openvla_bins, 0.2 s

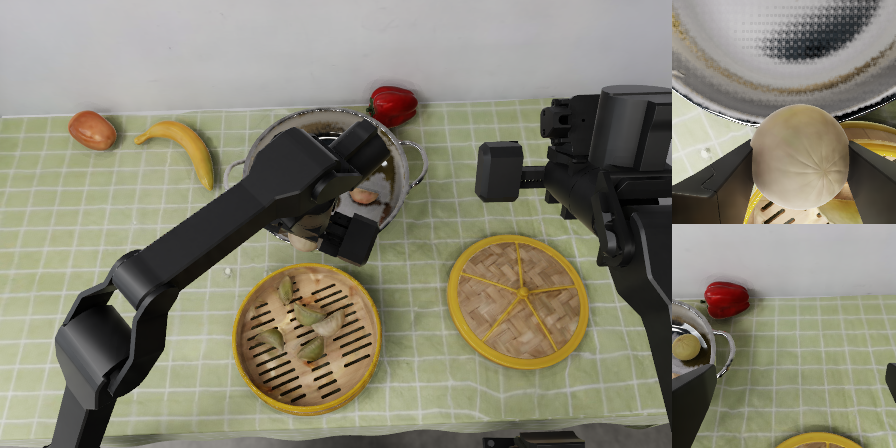R 245 -86 608, -1 -42 91, 100 -3 0, 86. L -45 13 741, -9 25 96, 93 38 -1, 43. Camera 806, -1 -42 -91

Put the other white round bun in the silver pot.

128 128 128 128 128 128 255 123 104 150 121 149 124 128
